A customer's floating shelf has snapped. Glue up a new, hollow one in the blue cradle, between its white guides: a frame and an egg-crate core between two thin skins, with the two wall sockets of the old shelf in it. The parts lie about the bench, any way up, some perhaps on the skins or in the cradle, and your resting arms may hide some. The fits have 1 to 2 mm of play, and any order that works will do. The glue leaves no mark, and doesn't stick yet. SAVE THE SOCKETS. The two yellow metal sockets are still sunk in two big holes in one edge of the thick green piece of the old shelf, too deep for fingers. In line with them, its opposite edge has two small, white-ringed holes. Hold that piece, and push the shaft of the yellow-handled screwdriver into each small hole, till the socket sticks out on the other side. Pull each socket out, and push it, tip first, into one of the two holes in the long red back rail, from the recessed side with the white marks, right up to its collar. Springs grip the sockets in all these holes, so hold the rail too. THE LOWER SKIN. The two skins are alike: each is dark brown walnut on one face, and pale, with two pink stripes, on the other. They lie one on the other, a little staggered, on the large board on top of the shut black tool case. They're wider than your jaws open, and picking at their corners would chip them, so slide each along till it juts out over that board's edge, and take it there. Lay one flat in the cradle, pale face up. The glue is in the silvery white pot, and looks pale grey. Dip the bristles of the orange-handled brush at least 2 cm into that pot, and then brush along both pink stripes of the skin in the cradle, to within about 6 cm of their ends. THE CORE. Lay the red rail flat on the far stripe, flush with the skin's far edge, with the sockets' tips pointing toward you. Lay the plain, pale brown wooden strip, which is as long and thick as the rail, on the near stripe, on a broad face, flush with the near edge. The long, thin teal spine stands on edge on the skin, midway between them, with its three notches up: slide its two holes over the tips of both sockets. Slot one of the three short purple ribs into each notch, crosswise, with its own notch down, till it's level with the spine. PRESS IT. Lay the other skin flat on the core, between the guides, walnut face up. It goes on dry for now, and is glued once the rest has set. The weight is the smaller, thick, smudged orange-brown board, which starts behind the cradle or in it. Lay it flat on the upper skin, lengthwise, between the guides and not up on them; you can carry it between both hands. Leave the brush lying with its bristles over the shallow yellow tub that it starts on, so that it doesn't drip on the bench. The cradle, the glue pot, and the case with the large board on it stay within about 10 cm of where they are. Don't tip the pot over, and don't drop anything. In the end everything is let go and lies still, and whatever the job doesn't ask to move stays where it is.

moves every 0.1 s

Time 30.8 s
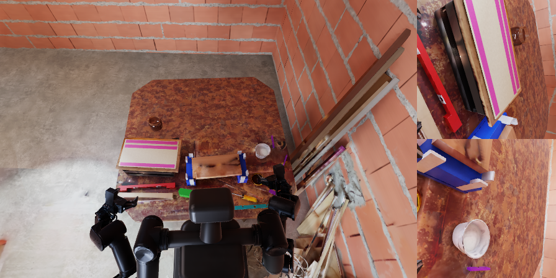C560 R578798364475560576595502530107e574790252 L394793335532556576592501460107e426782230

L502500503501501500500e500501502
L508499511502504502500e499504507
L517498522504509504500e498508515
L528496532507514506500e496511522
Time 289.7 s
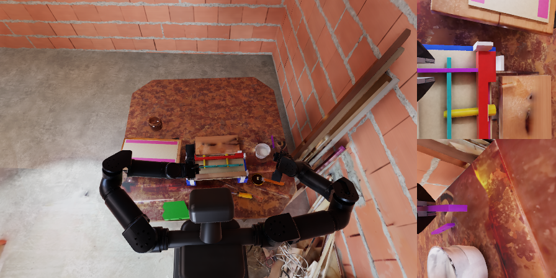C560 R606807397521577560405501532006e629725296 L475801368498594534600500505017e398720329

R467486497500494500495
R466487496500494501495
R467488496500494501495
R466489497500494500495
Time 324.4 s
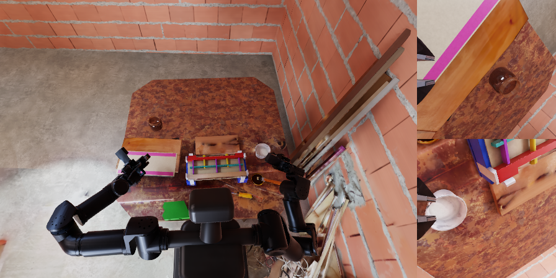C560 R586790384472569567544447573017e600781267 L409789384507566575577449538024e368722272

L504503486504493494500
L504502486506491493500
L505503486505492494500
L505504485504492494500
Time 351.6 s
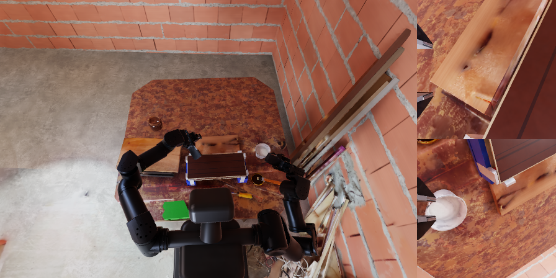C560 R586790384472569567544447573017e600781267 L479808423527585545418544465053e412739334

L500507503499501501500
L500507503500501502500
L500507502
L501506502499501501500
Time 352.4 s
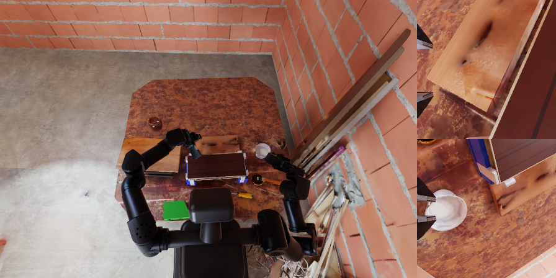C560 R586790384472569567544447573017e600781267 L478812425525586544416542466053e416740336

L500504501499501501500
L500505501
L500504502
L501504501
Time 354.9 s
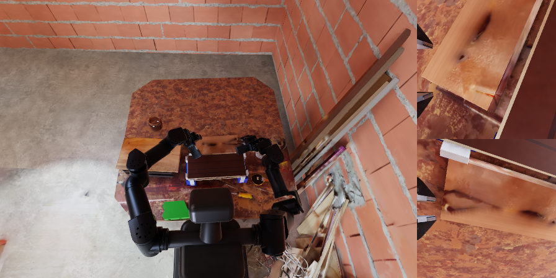C560 R549809422464576554469436570017e590775310 L478815426524588542414539467053e420740337

R473512526501477479500e490471548
R485511521500479479500e490469543
R495508517499481481500e491469537
R504505513498485483500e493471530
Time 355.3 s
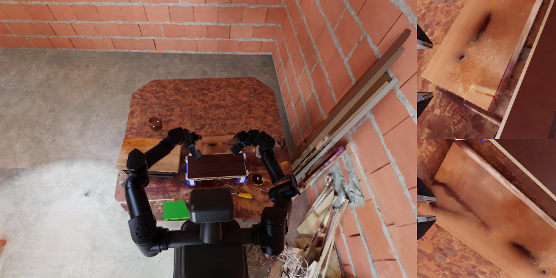C560 R543816428473586544433451556017e586765325 L478815426524588542414539467053e420740337

R509502510498489485500e494475523
R510500507499492489500e496481516
R507498504500495494500e498489509
R504498502500498497500e499495504
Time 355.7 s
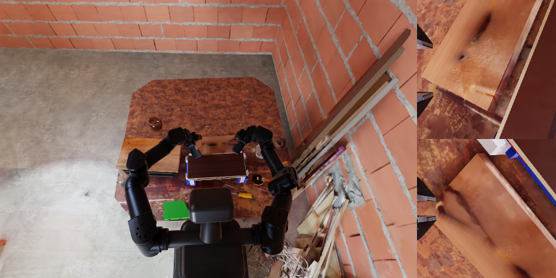C560 R546817430480589540422461549017e584758331 L478815426524588542414539467053e420740337

hold
hold
hold
hold
R500500500500500500536 L500506500
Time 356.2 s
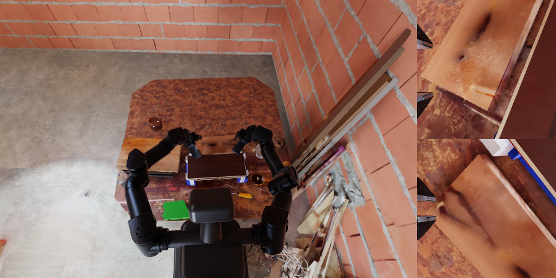C560 R547816430481589540422461548023e584758331 L478816426524588542414539467053e420740337

R500500500500500500536 L500512500
R500500500500500500524 L500511499
R500506500500500500507 L501510500
R499512501 L501512501
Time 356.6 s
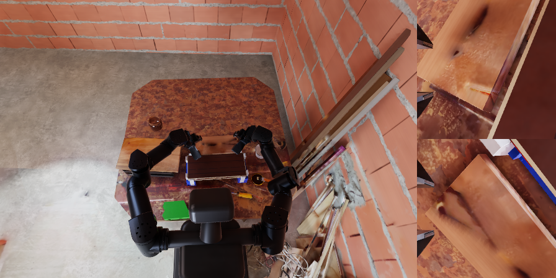C560 R547818430481589540422461548052e584758331 L479820426524587542414540467053e422742337

R499511500 L500511500
R499510500 L500510499
R500512500 L501510500
R499510500 L500509500
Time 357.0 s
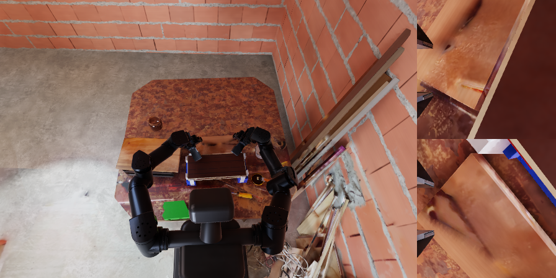C560 R546822430481589540421461548053e582758332 L479824426524588542414539467053e424744337

R499510500 L499504500
R499512500 L500501500
R497509500 L503500500
R494503500 L506500500
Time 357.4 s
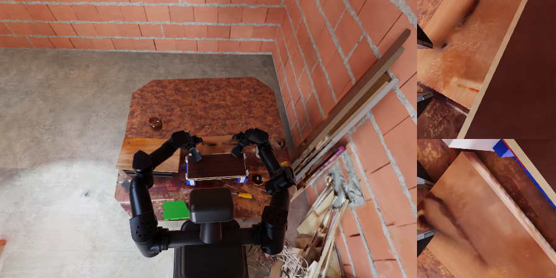C560 R546826430481590540421461548053e581759332 L480825426524588542414539467053e425744337

R492500500 L507499501
R492500500 L507499501
R491501499 L507499501
R489500499 L510499500
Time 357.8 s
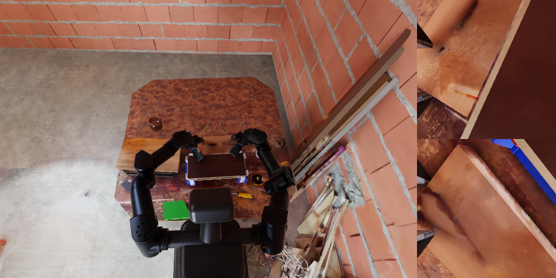C560 R544826430482590540422462549054e580759332 L481825427523588542414538466055e426744338

R490494499 L509493500
R490488499 L508487499
R490487500 L508486499
R491485502501499503500 L509482501
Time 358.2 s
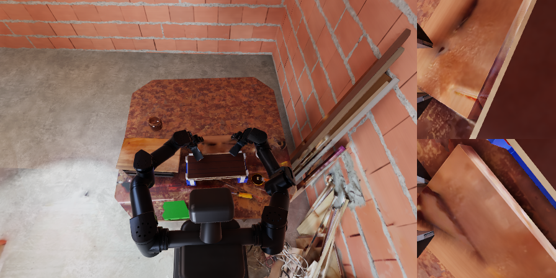C560 R544824430483590539421464550054e580759332 L480823426521589541414537466055e426743338

R492483501 L509481500
R492480502501499502500 L509478501502500497500
R491479502502498502500 L509478502
R491481502502498503500 L509481501
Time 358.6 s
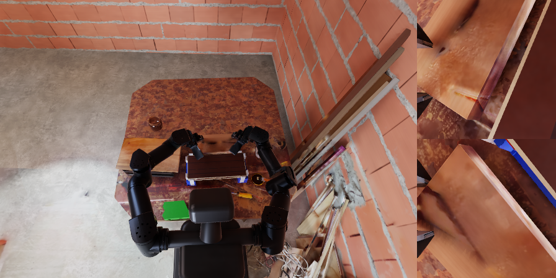C560 R544819430483590539421464550054e582759332 L481818426521588542414538465055e423741338

R491481502501499503500 L509480501
R491480502 L509479500
R491478503502498502500 L509477501
R491478503502498502500 L509477500
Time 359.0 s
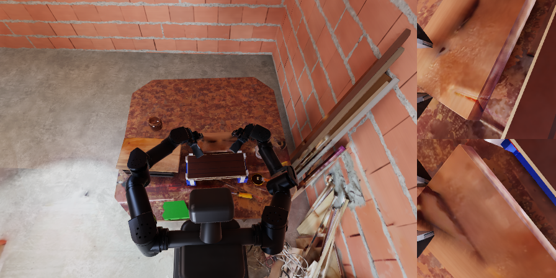C560 R544813430484591539421464550054e583758332 L481812426521588542414537465055e421739338

R491479502502499503500 L509478500
R491484502502499503500 L509483501
R492484502501499503500 L510483501
R491482501 L510481499
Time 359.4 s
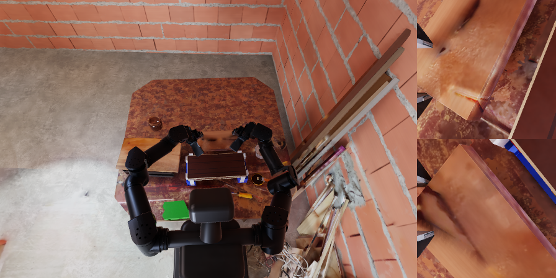C560 R544809430483591539422464551054e584757332 L481807427521588542414537465055e420737338

R491478502502498502500 L509477500
R491478502502498502500 L509477500
R491479502502498502500 L509478500
R491484502502498503500 L510483499
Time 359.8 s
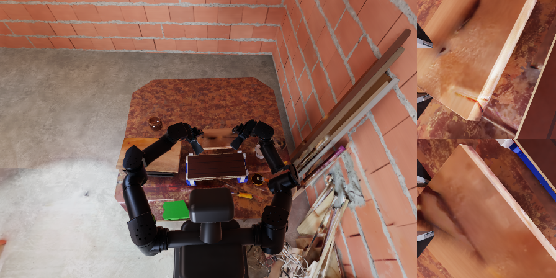C560 R544803430483590539421464550054e584756332 L480802427521588543414538465055e418735338

R491483501501499503500 L510483499
R491481501 L510481499
R491478503502498502500 L509477500
R491480502502498502500 L509479499
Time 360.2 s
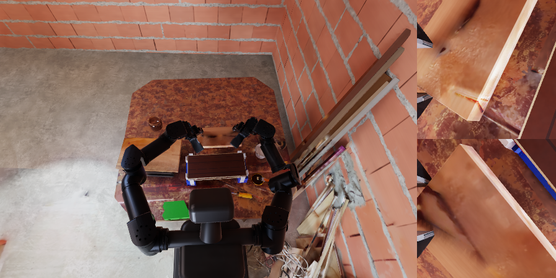C560 R544798430484591539421464550054e584755333 L480797427521588543414538465055e417733338

R491486501502498503500 L509485499
R491491501502499503500 L509491499
R491494501501499502500 L509493498
R491495501 L509493498
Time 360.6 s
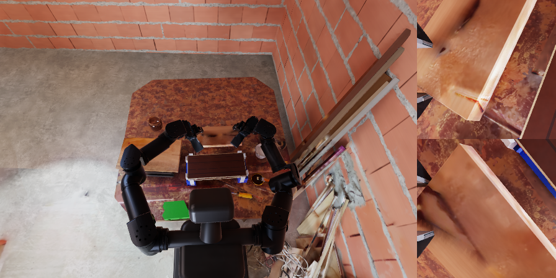C560 R544796430484590540422464550054e585754333 L481795427522588543414538465055e417732338

R491495501501498502500 L509494498
R490496500501498503500 L509494499
R490496500501498503500 L509494499
R490496500501498503500 L509494499
R491496500501498502500 L509494499
R491496501501498502500 L509494499
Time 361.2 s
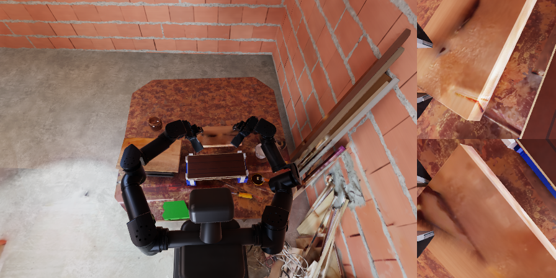C560 R544796430483590539421464550054e585754333 L480795427521588543414538465056e417732338

R491496501501499502500 L509494498
R491496501 L509494498
R491496500501498502500 L509494499
R490496500501498503500 L508494499
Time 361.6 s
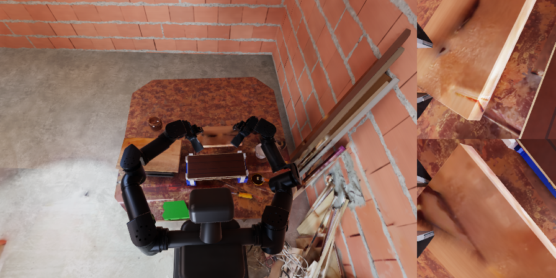C560 R544796430483590539421464550054e585754333 L481795427522588543414538465056e417732338

R490496500501498503500 L509494499
R491496500501499502500 L509494499
R491496500501499502500 L509494499
R490495495501498503500 L508493493
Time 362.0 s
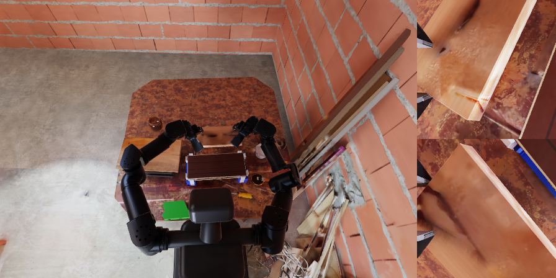C560 R544796430483590539422464550054e585755333 L480795426521588543414538465056e417732338

R489495489501498503500 L508493487
R490496490501498502500 L509494488
R490497489 L509495488
R489496487501499503500 L508494486
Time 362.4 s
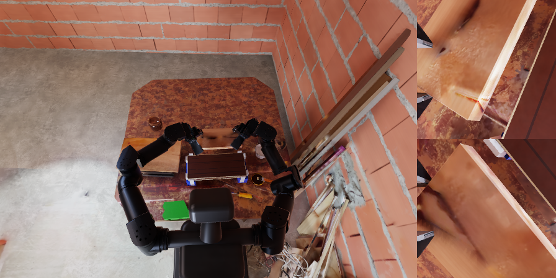C560 R544796426484590540421464550054e587757330 L480795422521588543414538465056e413733336

R489496485501499503500 L508494484
R489497484501498503500 L508494483
R489497486501498503500 L509494485
R490497486501498502500 L509494485
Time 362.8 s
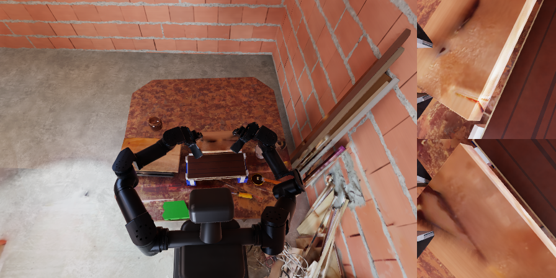C560 R544795420484590540422463550055e590761326 L480795416521588543414538465056e408734334

R489497485501498502500 L508494484
R489497484501498503500 L508494483
R489497484501498503500 L508494483
R490497484500498502500 L509494484
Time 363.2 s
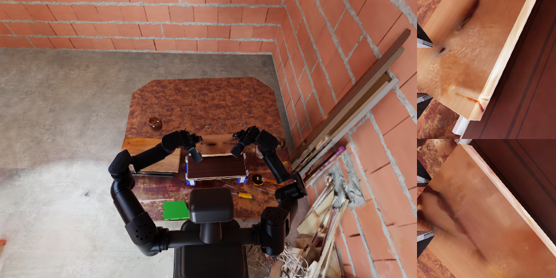C560 R543795414484590540422464550055e593763322 L480795410521588542414538465056e404734331

R489498488500498502500 L509494488
R489497488501498503500 L508494487
R489497486501498503500 L508494485
R489497484501498503500 L508494483
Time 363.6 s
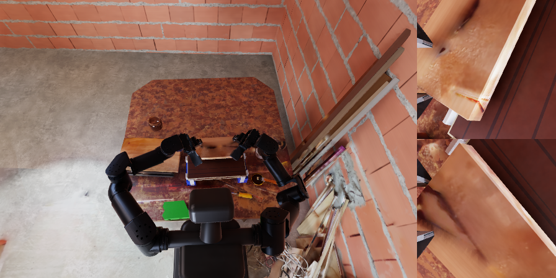C560 R543795409484590540422463550055e595765318 L479795406521588543414538465056e401735329

R489497483501498503500 L508494483
R489497483500498502500 L508494483
R489498487500498502500 L508494488
R489497488501498503500 L508494488
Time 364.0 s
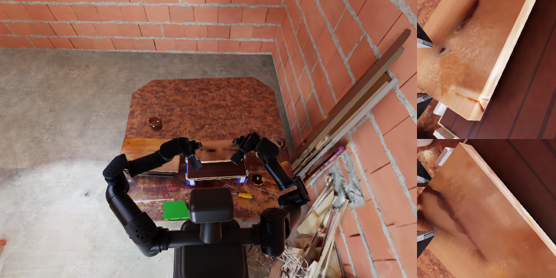C560 R543795404484590540422464550055e597767315 L479795400521588542414538465056e398735327

R489497485501498503500 L508494485
R489497483500498503500 L508494483
R489498483500498503500 L508494483
R489498483501498502500e509499491 L508495483
